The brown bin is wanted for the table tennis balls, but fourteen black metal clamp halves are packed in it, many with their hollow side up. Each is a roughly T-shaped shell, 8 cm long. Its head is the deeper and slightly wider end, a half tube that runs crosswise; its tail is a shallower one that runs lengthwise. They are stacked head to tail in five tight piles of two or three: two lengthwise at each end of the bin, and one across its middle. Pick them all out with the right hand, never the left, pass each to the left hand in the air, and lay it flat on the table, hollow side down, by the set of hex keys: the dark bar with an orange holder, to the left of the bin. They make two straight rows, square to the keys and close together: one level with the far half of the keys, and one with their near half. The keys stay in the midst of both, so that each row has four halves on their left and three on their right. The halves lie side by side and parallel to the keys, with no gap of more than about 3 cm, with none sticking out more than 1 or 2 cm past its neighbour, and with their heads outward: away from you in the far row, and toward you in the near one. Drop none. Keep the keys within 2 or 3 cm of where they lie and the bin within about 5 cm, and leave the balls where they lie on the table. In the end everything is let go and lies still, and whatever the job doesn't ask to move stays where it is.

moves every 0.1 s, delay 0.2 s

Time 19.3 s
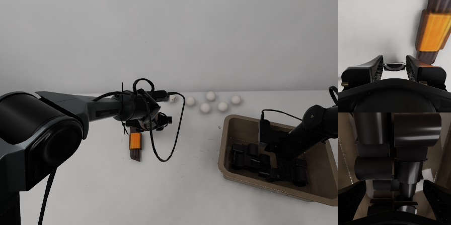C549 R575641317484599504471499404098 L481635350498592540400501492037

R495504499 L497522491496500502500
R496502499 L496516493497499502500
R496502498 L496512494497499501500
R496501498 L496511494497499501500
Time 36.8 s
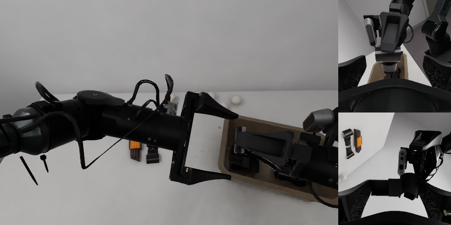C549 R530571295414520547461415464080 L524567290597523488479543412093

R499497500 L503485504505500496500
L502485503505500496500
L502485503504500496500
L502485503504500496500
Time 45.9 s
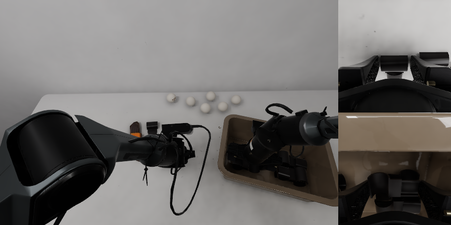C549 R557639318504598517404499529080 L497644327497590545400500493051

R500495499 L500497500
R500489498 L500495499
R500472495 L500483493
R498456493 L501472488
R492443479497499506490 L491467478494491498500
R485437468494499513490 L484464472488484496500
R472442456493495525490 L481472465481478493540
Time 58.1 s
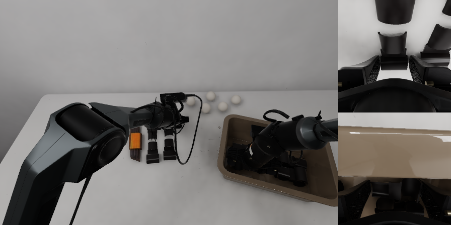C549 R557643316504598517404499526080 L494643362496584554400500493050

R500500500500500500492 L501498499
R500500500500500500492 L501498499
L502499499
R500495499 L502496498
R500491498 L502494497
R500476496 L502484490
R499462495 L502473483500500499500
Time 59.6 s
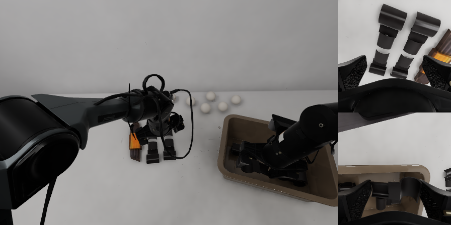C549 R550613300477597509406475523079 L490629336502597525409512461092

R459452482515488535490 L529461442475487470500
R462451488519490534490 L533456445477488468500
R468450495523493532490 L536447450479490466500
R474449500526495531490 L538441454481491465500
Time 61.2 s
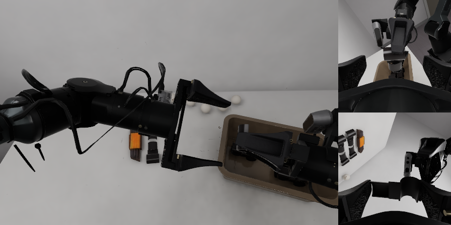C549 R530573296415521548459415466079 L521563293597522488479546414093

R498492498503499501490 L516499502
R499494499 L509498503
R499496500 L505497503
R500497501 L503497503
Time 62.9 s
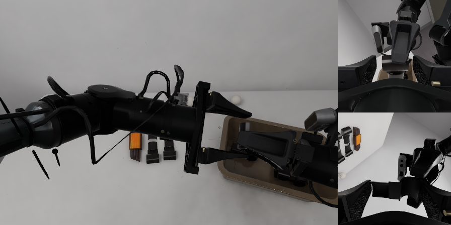C549 R530570295414518548461416462079 L529563292598519490482548414052

L500500501500500500493
L500500501500500500493
L500500501500500500493
R500500499499499500521
R500500499499499500521
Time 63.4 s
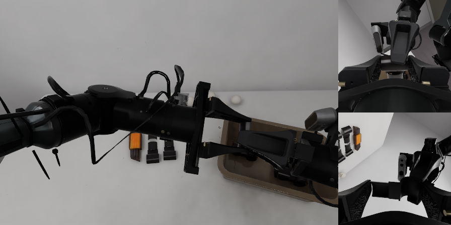C549 R530570296415518549461416462079 L529563292598519490482548414042

R499500499499499500513
R499501499
R500502499
hold
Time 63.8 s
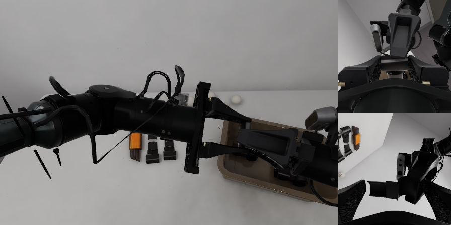C549 R530570295414518548461416462099 L529563293598519490482547414042

R502501499 L494500502
R506500499500501500500 L488502506
R512500498499502499500 L486521501501505509490
R518502496498502498500 L487540493501510517490
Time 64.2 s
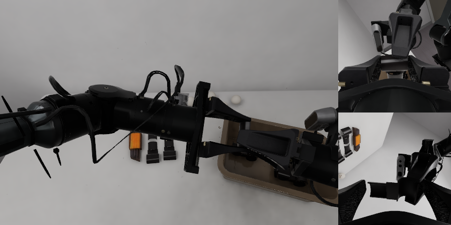C549 R530570295414518548461416462099 L528563293598519490482547414042

R514516496489500494500 L489560487502514527490
R508528498480497490500 L490570485503515533490
R507538501475497486500 L486572489506515536504
R508543504473498484500 L482572493508514537500
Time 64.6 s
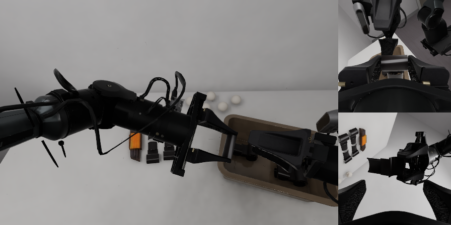C549 R535571295416522549458416466099 L525573293593533484469546417042

R512545506473500481500 L476568503511512536490
R516546509474502479500 L473565510514511536490
R521546512476504477500 L471560519517510535490
R524546514478505476500 L471556526520510534504
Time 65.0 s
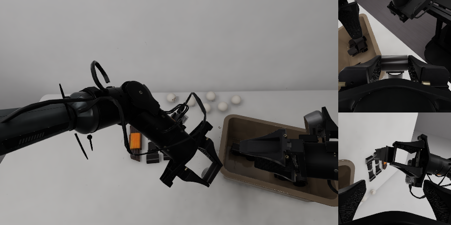C549 R537584295421551533443418491099 L519598291565572474436532430042

R528545518481506474500 L472553534523510532500
R530544522483507472500 L474550540525511529490
R532541529488508471500 L480545545527513526490
R534539534491509469500 L485539548528515524490
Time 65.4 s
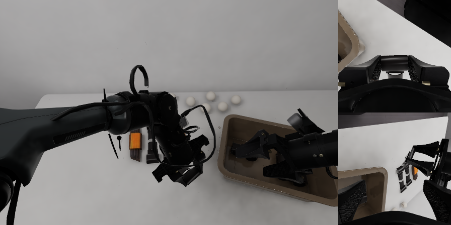C549 R545599298439577517424437513099 L510616298530594485418518446042

R533536543496509469500 L494532550530517521490
R531534550501509469500 L502526551531519519504
R524528550505507473500 L510519546529520515500
R517522548508505478500 L516514541526520511490
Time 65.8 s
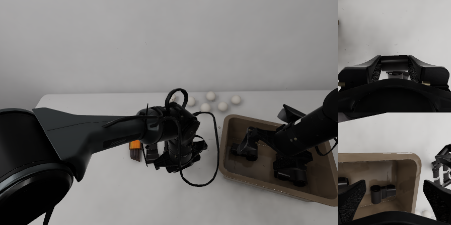C549 R553610307466593510410464524099 L505629311505600508407508463042

R509514537507503485500 L516509530519516507490
R504509528507501490500 L515505521514512504490
R500504516505501495500 L509501511508507502504
R499502509503500498500 L506499506504504500500
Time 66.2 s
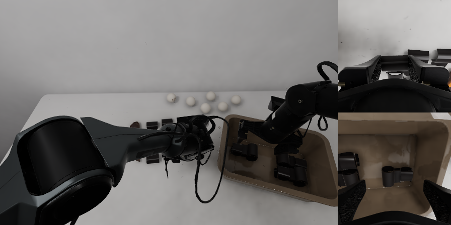C549 R561619322495599515405490530099 L509635324495593537401500487042

R498501506 L504498503502502499490
R498501505 L503498502
R498501504 L502499502
R499502503 L502499502502501500504
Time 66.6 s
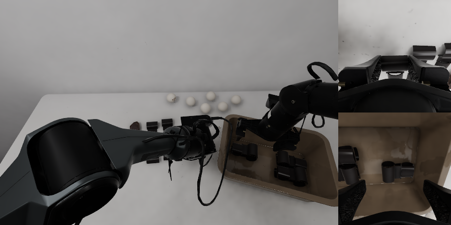C549 R561619324498598517405492530099 L510636326496591540400499491042

R499501503 L501499501
R499501502 L501499500501500500490
L501500500
hold
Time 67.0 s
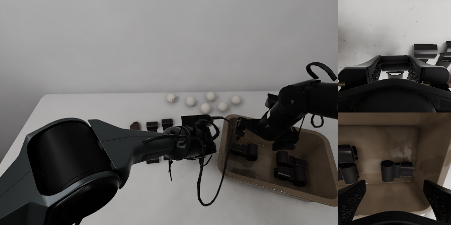C549 R561620325498598518405492530099 L511635327496591542400500492042

L500500499500500500504
hold
L500501500500500500490
L499500500
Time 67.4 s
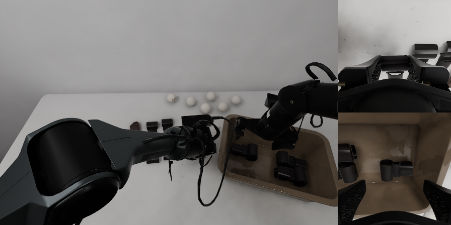C549 R560620325497598519405492529099 L511635327496591542400500492042

L499500500500500500504
R500506502499500498500 L499503500500500500507
R499511504499500496500 L499506500
R499523508498500494500 L499511500
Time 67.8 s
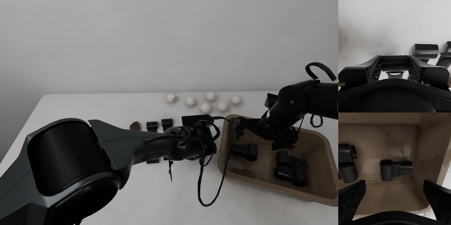C549 R560620325498598519405492529099 L511635327497591542400500492042

R498531513499500493500 L498515500
R499531513500500495500 L498518499
R500527511 L498518499
R500518508 L498515500
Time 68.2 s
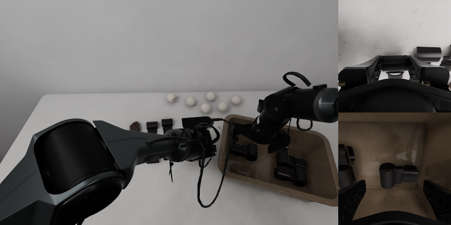C549 R560629327505599515404500529099 L511638327497591542400501492042

R500513506 L499512499
R501507503 L499508499
R502503501 L498505499
R501502500 L498503499
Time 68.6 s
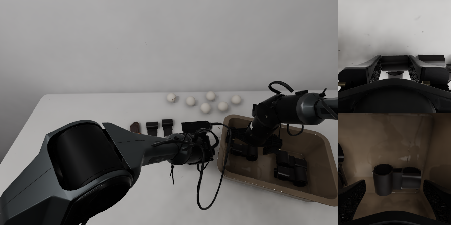C549 R560635329506599516404501529099 L511642327497591542400501492042

R501502499 L498502499
R501502499 L498502499
R501502500 L498503499
L498503499
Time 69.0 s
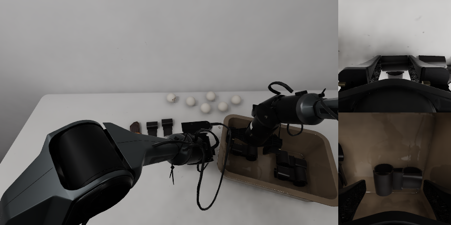C549 R560635329506598517404501528099 L511643327497591542400501492042

L498502499
L498502499
L498502499
L498502499
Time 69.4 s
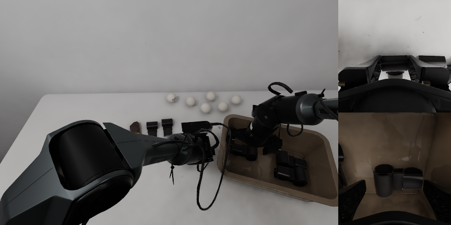C549 R560636329506598516404501529099 L511643327497591542400501492042

L499502499
L499502499
L499502499
L499502499
L499502499
L499501499
L499501499
R500500500500500501471 L499501499500500501514
R499500500500500500471 L499501499500500501508
R500499499500500500485
R501499499500500500492
R501499499500500500492
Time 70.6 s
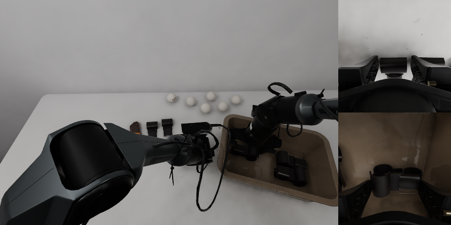C549 R560636330505598517404500529079 L511644326497591542400500492052

R500499499500500500492 L501499501
L502499501
R500497498 L502496500
R500495498 L502494499
R500489497 L502482494
R500483498 L502470488
R499473497 L489457485495504502500
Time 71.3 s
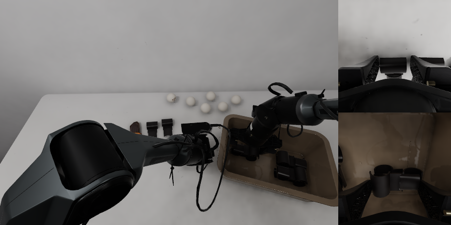C549 R560636329505598517404500529079 L511643326496591542400500492051

R499466495 L477449484490509504500
R493457495500498500490 L469452483484515505529
R489451496500497501490 L464458484482518504529
R475456497498492504490 L468462481481522500516
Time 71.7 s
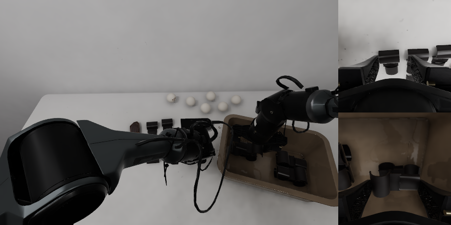C549 R560630328506599516405500531079 L509634322496592538400497496051

R463463498496487507490 L473463478481524496500
R452475497495483509490 L482460475482527490500
R447482496494481510490 L488458473484530486500
R445491494494480511490 L496459473488532481500
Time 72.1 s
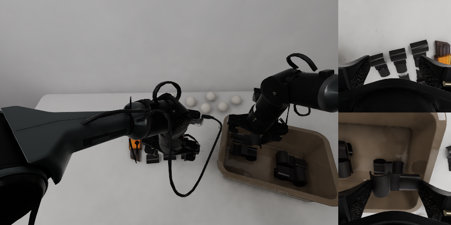C549 R554617327502599514403498525079 L498622316499598518402496518079

R445495493494480511490 L501461473491533477500
R445497491495480511490 L507473478496531474500
R444497490495480512490 L510483483500529473500
R447496488496481512490 L512489490506526472500
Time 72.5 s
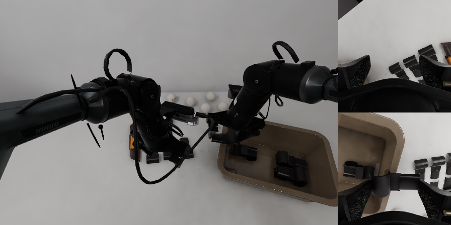C549 R535613325486599506401485502079 L495610307522597495417521551079

R450495488496482512490 L512490497511522471500
R458494489497484510490 L511487506517518471500
R465494491498486508490 L509485511520515472500
R475495493499490506490 L504484517524511475500
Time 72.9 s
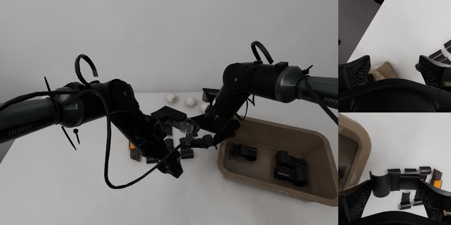C549 R518613322473596497405473484079 L497608302547587487444541572079

R482495495499493505490 L500484521527508477500
R490496498500496503490 L495485526530505480500
R494496499500497502490 L492486528532502483500
R495496500 L505498528526500489500
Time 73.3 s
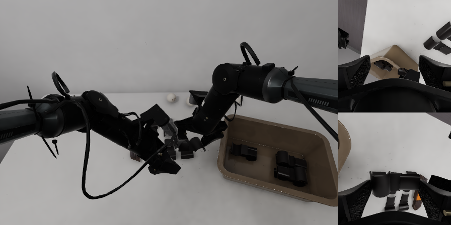C549 R511613320468594493409467476079 L498607305566575496463538585079

R496496500 L520509526520499493500
R496496500 L524513519511498496500
R496496500 L520513511506499498500
R497496500 L511505505503499499500
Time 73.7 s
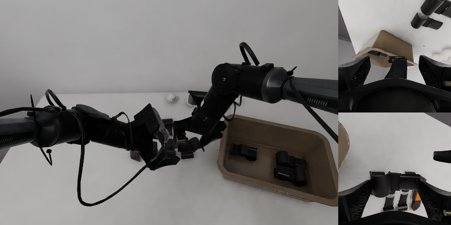C549 R510613320467594493409467475079 L499607313576564513469518593079

R498498500 L506500504
L503496503
L502496503
L502495503
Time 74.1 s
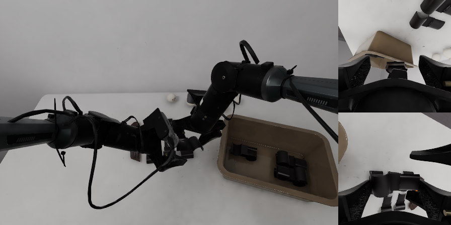C549 R510612320467594492410466474079 L503612315576563516468515594079

L502495503
L502496503
L501496502
L501497502
L501497501
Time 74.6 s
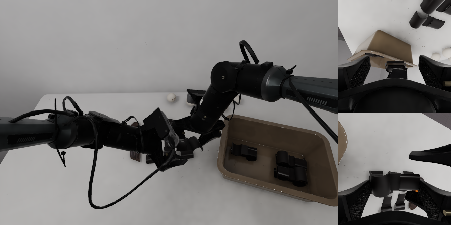C549 R509612320467594492410466474079 L504612315576563517467515593079

L500498501
hold
hold
L500499500500500500460
L500499500500500500460
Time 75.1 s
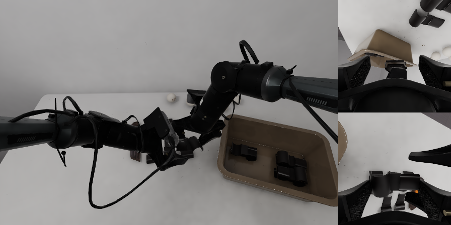C549 R509612320467594492410466474079 L504611315576562517468514594079

L500499500500500500460
L500499500500500500480
L500499500500501499489
L500499499500501499490
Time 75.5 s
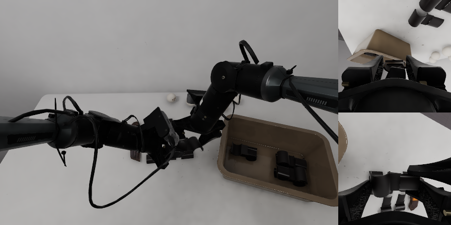C549 R509612319467594492410466474079 L504611316576562517467514594036

L501499499500501500490
R500500500500500500514
R500500500500500500514
R500500500500500500509
hold
